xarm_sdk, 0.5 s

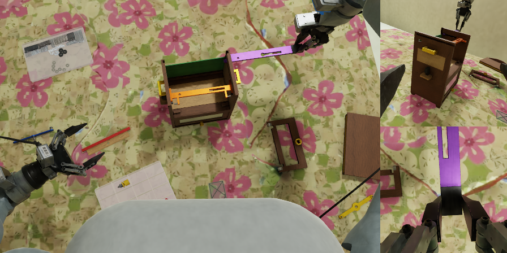R 585 -320 243, -5 26 -96, 99 14 -1, 24. L 312 249 292, 55 -84 -3, -82 -54 20, 100. Camera 97 6 1200, 26 0 -97, -2 -100 0
right.set_servo_cartesian([585.3, -320.0, 243.4, -179.6, -15.6, 98.1])
right.set_gripper_position(199)
left.set_servo_cartesian([311.6, 248.7, 291.6, 98.3, -78.6, 25.1])
left.set_gripper_position(841)

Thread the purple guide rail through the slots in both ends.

right.set_servo_cartesian([584.8, -311.4, 244.2, -179.7, -15.4, 98.0])
right.set_gripper_position(0)
left.set_servo_cartesian([311.5, 248.7, 291.5, 98.3, -78.7, 25.1])
left.set_gripper_position(847)
